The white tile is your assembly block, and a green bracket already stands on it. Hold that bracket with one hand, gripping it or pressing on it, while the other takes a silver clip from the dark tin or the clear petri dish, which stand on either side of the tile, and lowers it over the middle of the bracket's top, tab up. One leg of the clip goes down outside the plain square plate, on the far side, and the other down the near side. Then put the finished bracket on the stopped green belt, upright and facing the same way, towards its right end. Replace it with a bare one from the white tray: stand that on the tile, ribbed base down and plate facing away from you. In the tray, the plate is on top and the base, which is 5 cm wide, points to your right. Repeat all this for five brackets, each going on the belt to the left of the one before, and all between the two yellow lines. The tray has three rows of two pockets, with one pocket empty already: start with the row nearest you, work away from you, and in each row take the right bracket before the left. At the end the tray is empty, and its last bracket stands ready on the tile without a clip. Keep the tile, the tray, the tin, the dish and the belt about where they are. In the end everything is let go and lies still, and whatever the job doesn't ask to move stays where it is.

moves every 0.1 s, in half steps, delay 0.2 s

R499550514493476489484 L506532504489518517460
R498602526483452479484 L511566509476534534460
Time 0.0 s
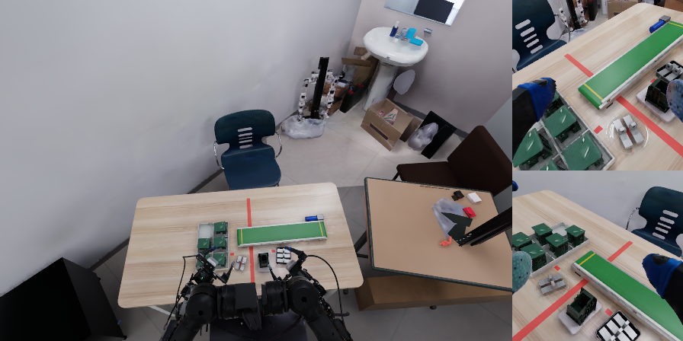C556 R520782332436516575573483566094e567754253 L467790343559525577576516437093e425763251

R508628537482446473491 L511578515471542540460
R508630537480446473500e552532650 L513578513469542538470e443504602
R510628537480446473500e532526658 L511578515471540540483e457504607
R514626537482446471500 L509580511471542542494
R510622537484450475500 L511578513471542540500
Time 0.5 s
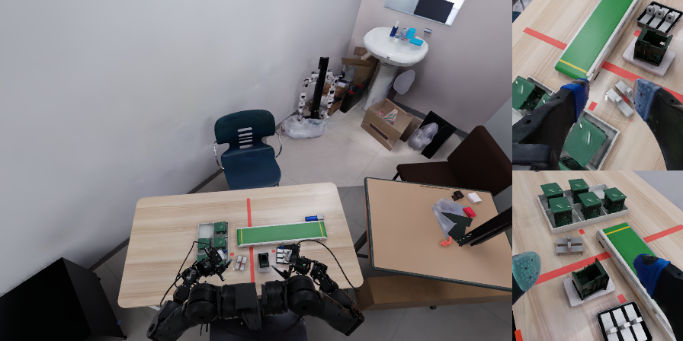C556 R521809341415539534531486594078e575762281 L471810344565561544543518412032e416765270

R510624535484448473500 L513576517471542538500
R500610526489458479500 L509578515473540538500
R489592519495466484500 L501582514473538540500
R495546514499486492500 L497572508482524529500
R502516506 L491560507493512516500
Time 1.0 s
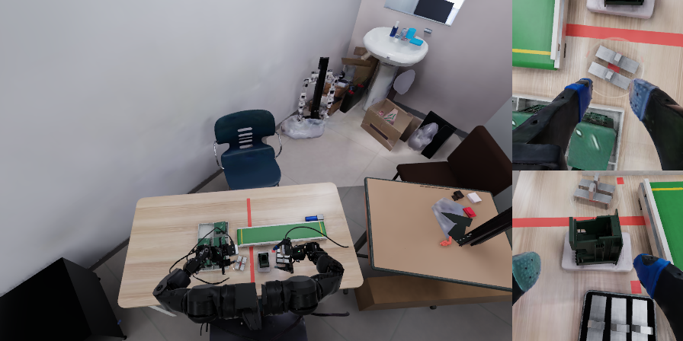C556 R519834348415553497493494600078e569766311 L474830345550586504505502400031e415765296

R506506500 L492536497498502506500
L494516494
L498504498
hold
L500502496
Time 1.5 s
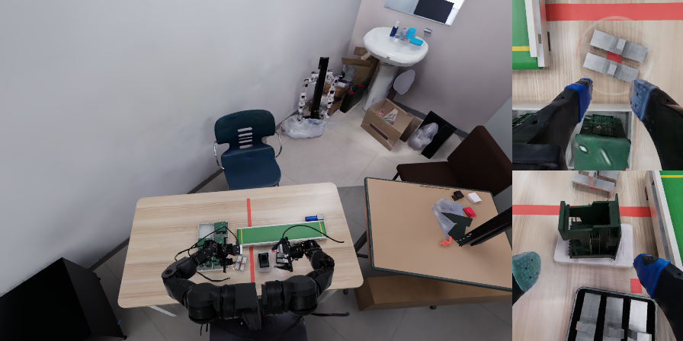C556 R520836348416554497493495600078e563768315 L473838347544590500500499400031e419764306

L500502496
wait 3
R486510501500498500495 L506518494498504500495
R470520500 L513534491498508500495
R460528497 L515548491498506500500
R462532495 L509552493
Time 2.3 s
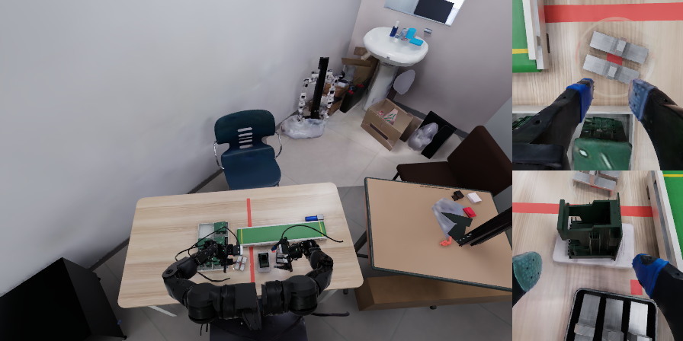C556 R516838348416554496491494599074e560770316 L475842346545589498497500400027e421766307

R474524496 L504540496
R482516497 L502526498
R494508498498500498460 L502512502500500500474
R500504498498500498460 L500504502500500500474
R500502498500500500460 L500500500500500500488
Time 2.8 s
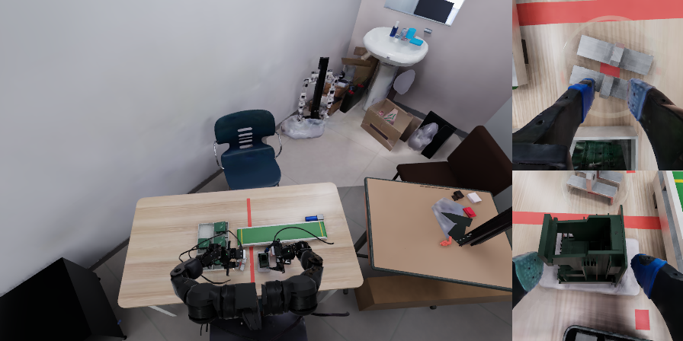C556 R511842348416554496491494599060e553773318 L476849345544590497497499400013e425769308

R500502498500500500460 L500500500500500500495
R500502498498500500460 L500500500500500500495
R500502498498500500460 L500500500500500500495
R502504496 L498486500
R504504496 L498472500
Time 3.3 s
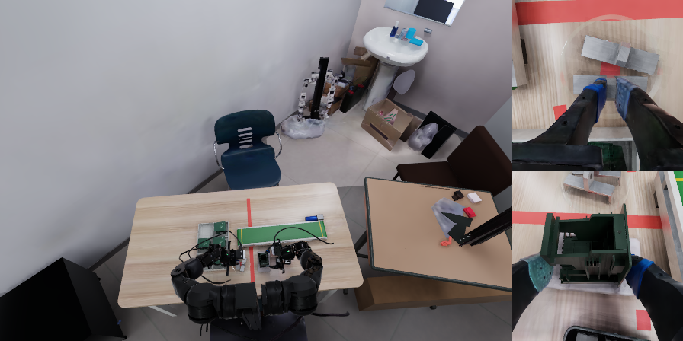C556 R510842348416554496491495599057e553773318 L476849345544590497497499400006e424769308

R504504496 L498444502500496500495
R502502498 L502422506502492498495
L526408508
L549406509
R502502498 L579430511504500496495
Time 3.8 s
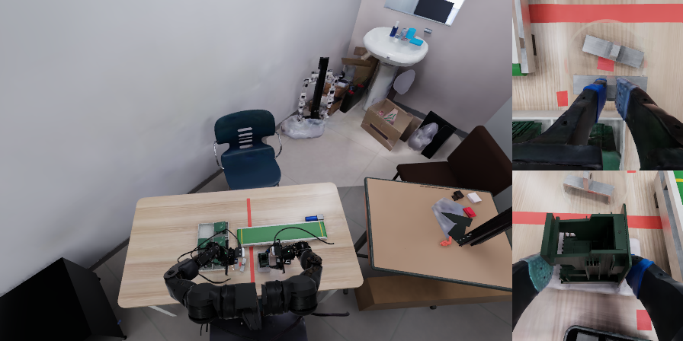C556 R511842348415553495491495599057e553773318 L475837344542591498501497400006e421767307

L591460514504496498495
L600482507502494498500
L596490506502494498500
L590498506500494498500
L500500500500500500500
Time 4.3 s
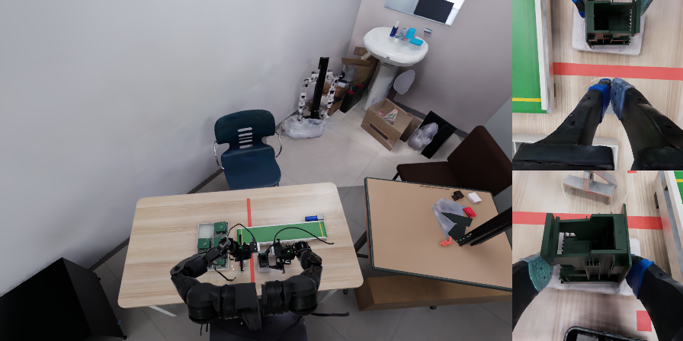C556 R510842348416553495491495599057e553773318 L498827346544590502505500400000e427769311

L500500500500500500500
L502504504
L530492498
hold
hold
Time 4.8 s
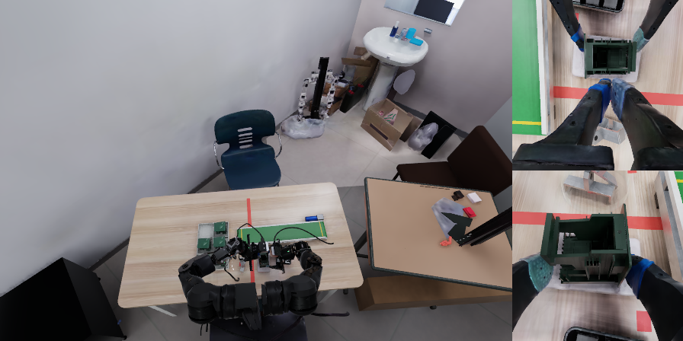C556 R510842348416553495491494599057e553773318 L503827346545590502506499400000e431771313

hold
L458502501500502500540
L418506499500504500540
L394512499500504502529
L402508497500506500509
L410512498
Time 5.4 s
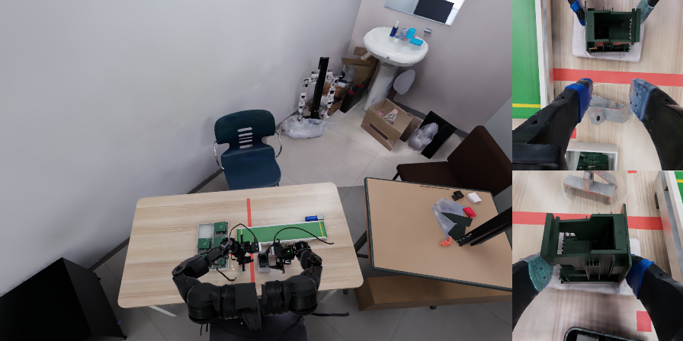C556 R510842348416553495491494599057e553773318 L489829346544590500503499400039e425768309

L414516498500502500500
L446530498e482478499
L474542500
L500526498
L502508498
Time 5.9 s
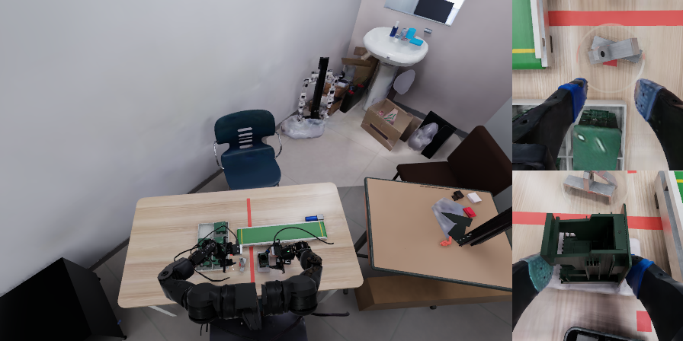C556 R510842348416553495491495599057e553773318 L473834345544590500500499400039e417763305

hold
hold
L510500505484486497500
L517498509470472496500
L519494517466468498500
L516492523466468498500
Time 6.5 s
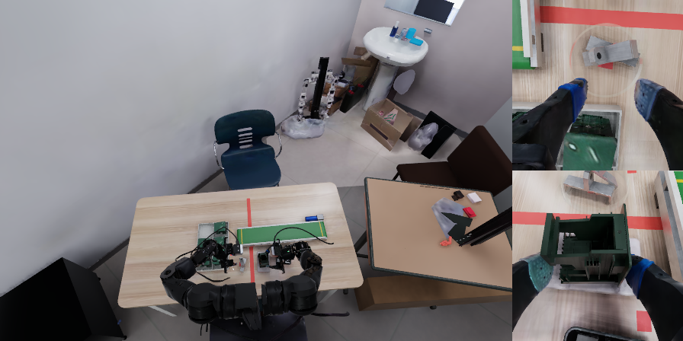C556 R510842348416553495491495599057e553773318 L476836344546588493510487401039e419764307

L509494519482480499500
L499498514498494500500
L498498506
L498498504
L500496504
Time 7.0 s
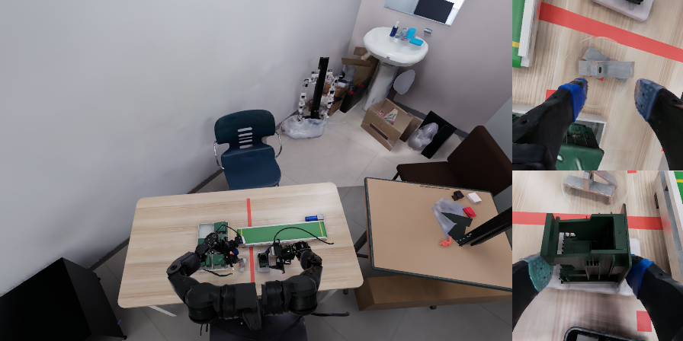C556 R510842348416553495491495599057e553773318 L478835347549586486523472407039e423765311

L500496504
L500498504
hold
hold
hold
hold
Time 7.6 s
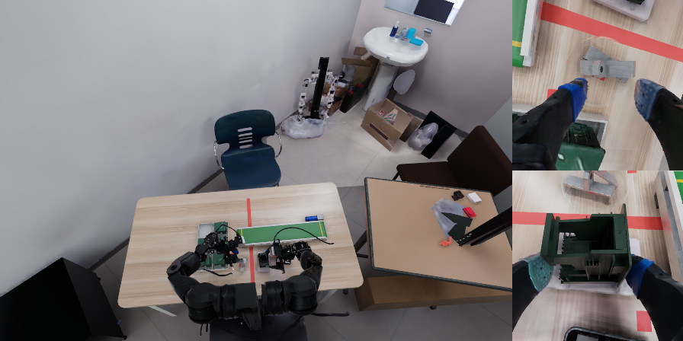C556 R510842348416553495491495599057e553773318 L478835347549586487523472407039e423766311

hold
L508512501500500502491
L516526501500502502491
L518536497500502500494
L511544493
L503536488
L503524488
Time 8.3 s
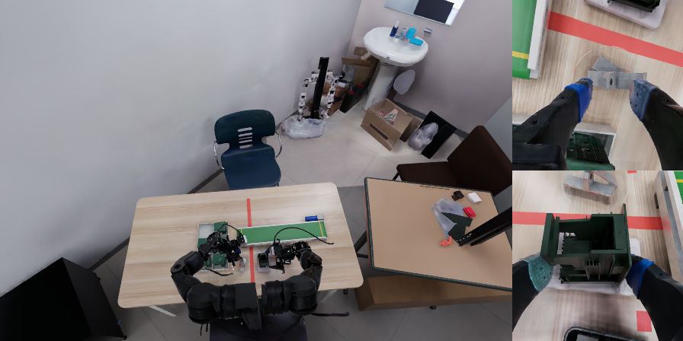C556 R510842348416553495491495599057e553773318 L480840349549587488523474406031e426767312

L503512492498502502470
L501506492498502502470
L500504494498502500485
L500504494498502500493
L498504494498500502493
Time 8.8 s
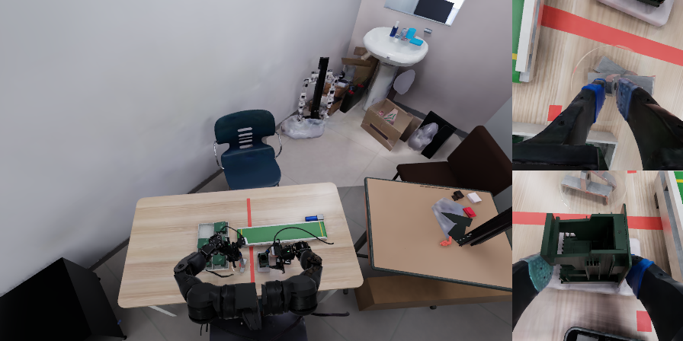C556 R510842348416553495491495599057e553773318 L481842348549586488523474406009e428768312

L498504494498500502493
L496490496
L496476498
L500446500502502500493
L506418506
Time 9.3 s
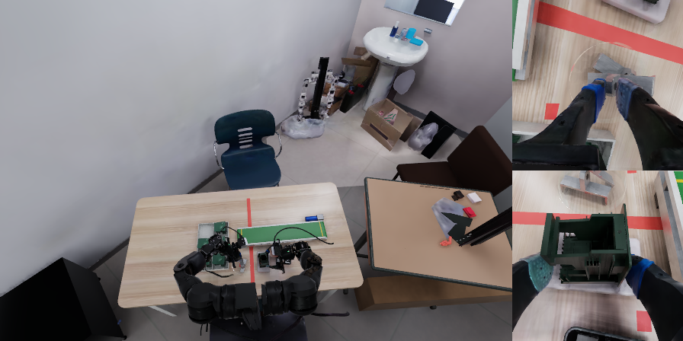C556 R510842348416553495491495599057e553773318 L480841347547587486523472407009e427767313

L542420505516508499493e484490493
L576432505528514500493e506506498
L607460491526518496493
L609482491522518497493
L603496491518514499493
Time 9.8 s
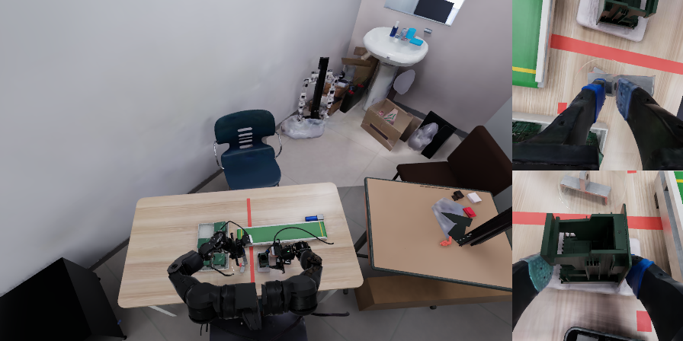C556 R510842348416553495491495599057e553773318 L491826349545589496517487402009e426766313

L597504490518514501493
L557512490510508499493e542530497
L521520491e521526485
L494518498
L492514501
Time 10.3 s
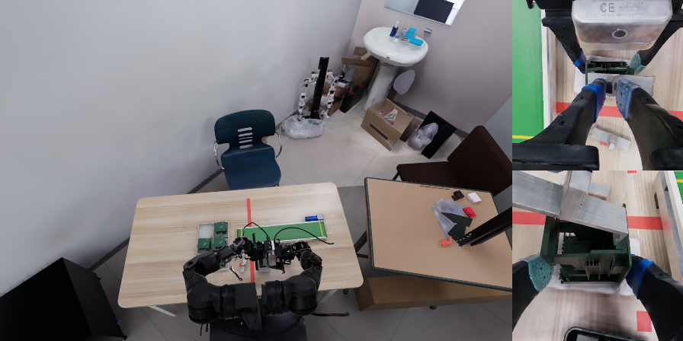C556 R510842348416553495491495599057e553773318 L510826347547588503507499400008e436772316

L490512501
L490512501
L490512501
L490512501
L490512501
L490512501
L492504501512500505493
L494496502522500503493
L496496496528500502493
L503498492532502502493
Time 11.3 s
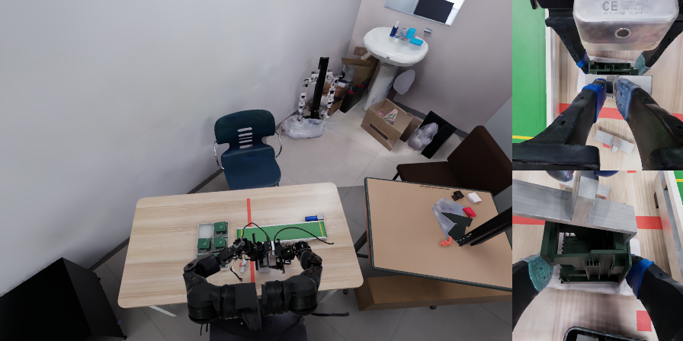C556 R510842348416553495491495599057e553773318 L508827349544589513508511401008e436774312

L507500488534504502493e497526458
L507502488532504502493e501528452
L507500488514500497493
L506496494
L502494502
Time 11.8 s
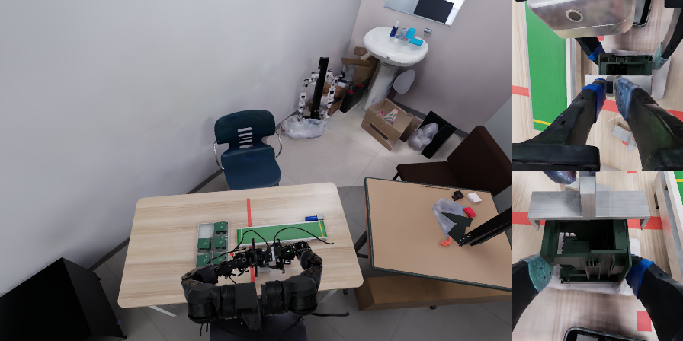C556 R510842348416553495491495599057e553773318 L508828347541585532504534406008e434777306

L502496502
L502496502
L502496502
hold
hold
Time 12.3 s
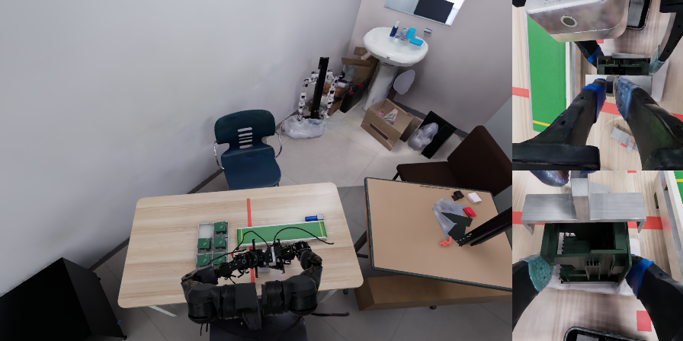C556 R510842348416553495491495599057e553773318 L508827348542585533505534406008e434777305

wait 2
L504504498500502500493
L510508499500506500493
L506514498
L502518500e511512485
L500522496e513516481
L503524492
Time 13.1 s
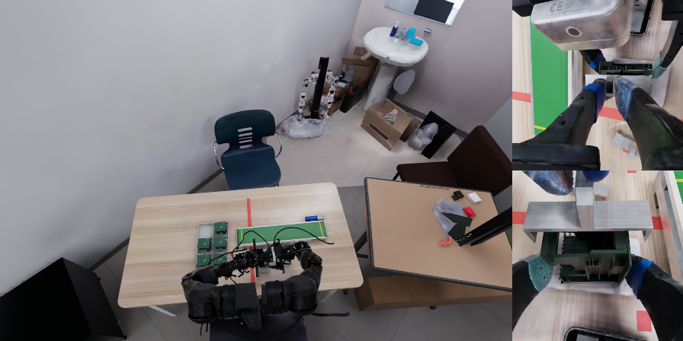C556 R510842348416553495491495599057e553773318 L509828349543584533503536407008e435778305

L498520494
L495518492
L495516492
L495516492
L495516492
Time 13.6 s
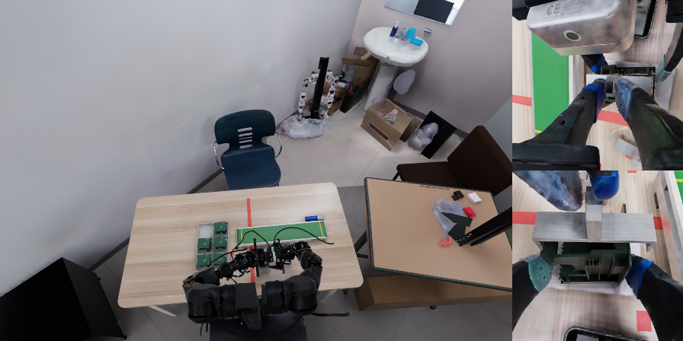C556 R510842348416553495491494599057e553773318 L510828349545582534504536407008e436779304

L495516492
L495516492
L495516492
L495500492
L495486490
L497474492
L500464498
L500486500
L500508502
L498514500
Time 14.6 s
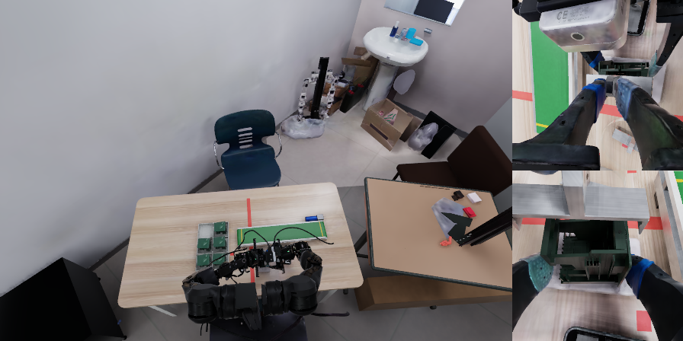C556 R510842348416553495491494599057e553773318 L510824348544584532504534406008e435779304

L498510498
L500506496
L500506496
L500506496
L500506496
L500504496
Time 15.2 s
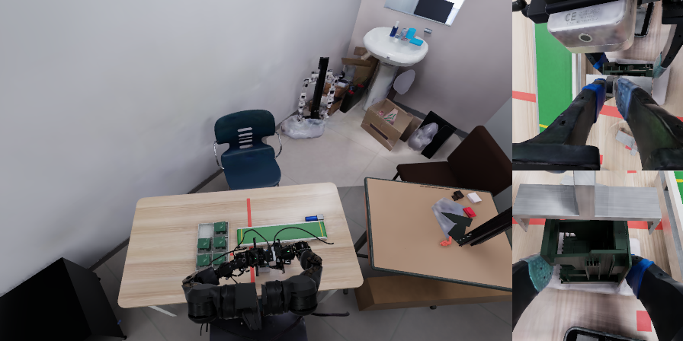C556 R510842348416553495491494599057e553773318 L510825349544584533504535406008e435779304

hold
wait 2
L500510498500496500493
L502518498500492500493
L502520496
L502514498
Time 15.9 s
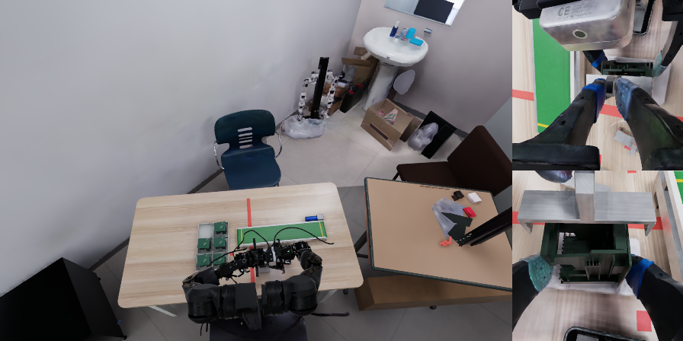C556 R510842348416553495491494599057e553773318 L509827348542584534506535406008e436779303

L500512500
L500512500
L500514500
L500514502e509508489
L502508500e507508488
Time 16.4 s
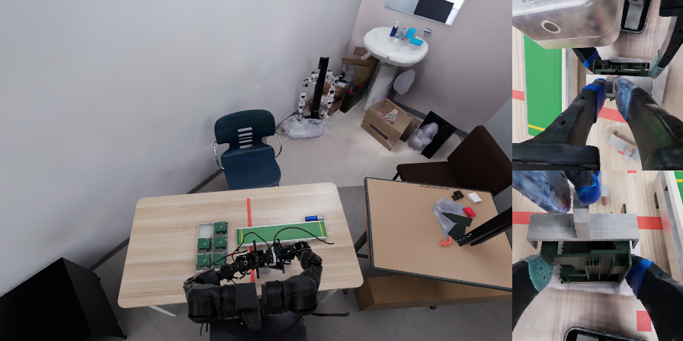C556 R510842348416553495491494599057e553773318 L509831348542584534506535406008e437780302

L502504498
hold
hold
L500502500500500500519
L500502500500500500519
L498502500498498500514
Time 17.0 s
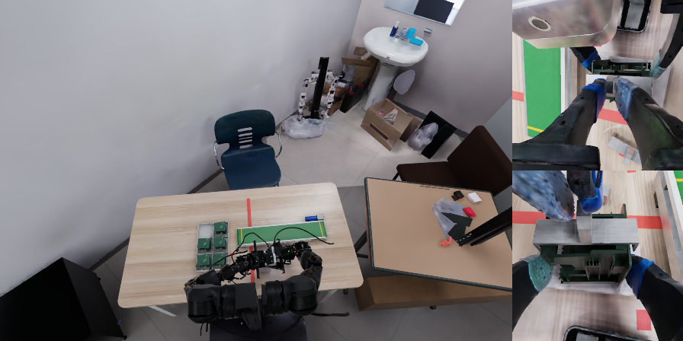C556 R511842348416554496491495599057e553773318 L510831348542584534506535407012e437781301

hold
hold
hold
hold
R500500500500500500524 L488472499500498498500
R500500500500500500524 L476446498500496498500
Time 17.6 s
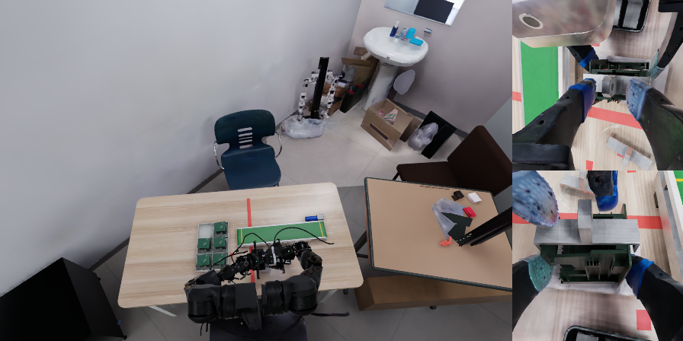C556 R511842348416553496491495599057e553773318 L510832348542584534506535406026e436780299

R500498502500500500519 L434458498503470488540
R498496506 L396486491501446480540
R508476507502504502500 L375512478495436480536
R520456505500506500500 L379512478498432476517
R516442503493528491500 L391508481498430474507
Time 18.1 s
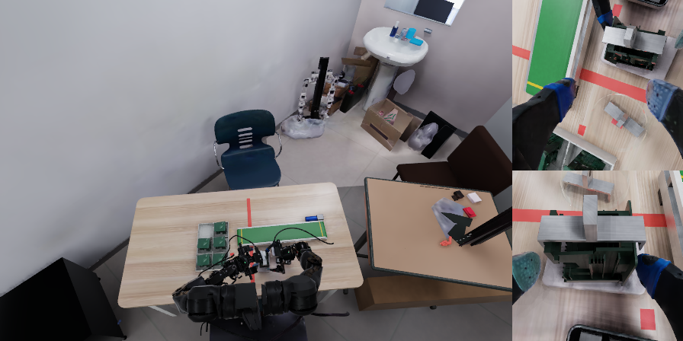C556 R511842347416555495491495599079e556772315 L491827347538580546540531414069e426776289

R500440498487548483500 L395512479495430478500
R489446483483554481500 L403508482498430476500e491476427
R485450485483560481500 L405510482498430476500e501480430
R483462489483558479500e532478464 L405510480497430478500
R483476491485558479500e513492481 L407510482497430478500
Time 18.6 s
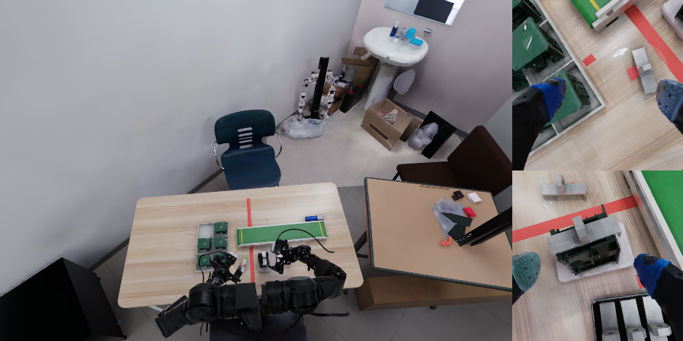C556 R515831346431569521534505594079e572767304 L464828344521574564589512457076e419770270

R482484493485558479500 L432520495499450486500
R483490491483560481500 L457532507501472492500
R478488497485560481500 L479522509500488496500e523518489
R480490497485560481500 L489506507e517510491
R482492499485558481500 L496500502
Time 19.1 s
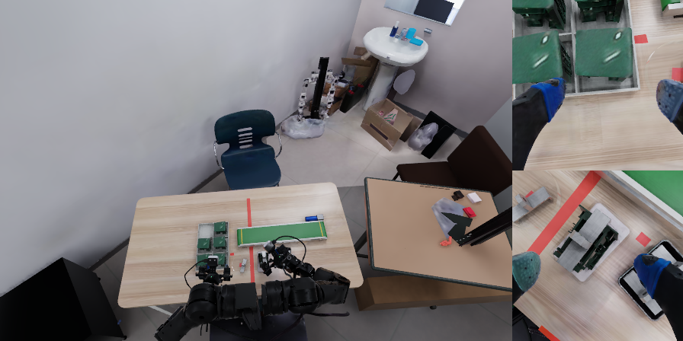C556 R511827343467586540580503560079e571769299 L449833343505573569600500492076e422769262

R482496497485556481500e415560486
R486502503491538487500e424552469
R492518493490526497500
R504518494494512496500
R504506502e491506491
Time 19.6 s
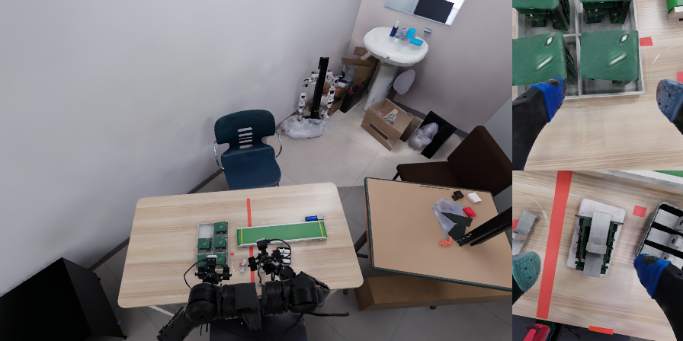C556 R505827341495592538596495526079e557780297 L449833344505572569600500493076e423770261

hold
hold
hold
hold
R499516508494514500491
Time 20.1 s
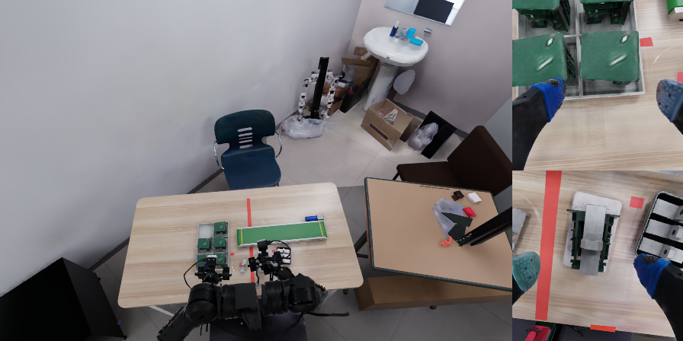C556 R506828341497593537597494522077e553782295 L449833344505572569600500493076e423770261

R499532516490526499491
R501544512492520499494
R504550504496510500500
R504542496e468510470
R502528498e466510468
R498514498500500500460
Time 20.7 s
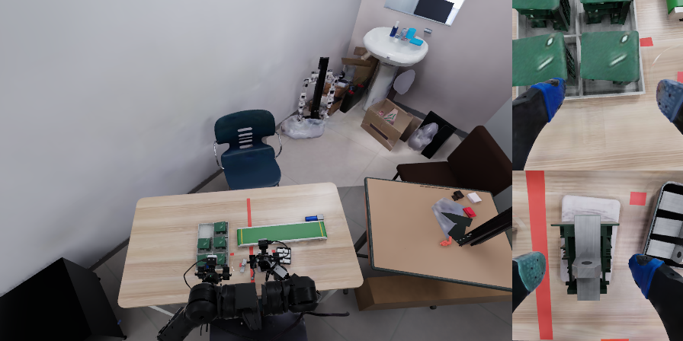C556 R506837343502594533599494512070e547784294 L449833344505572569600500493076e423770261

R502506500500500500460
R500500502500500500460
R502498504502500500460
R500498502502500500460
R500498502502500500460
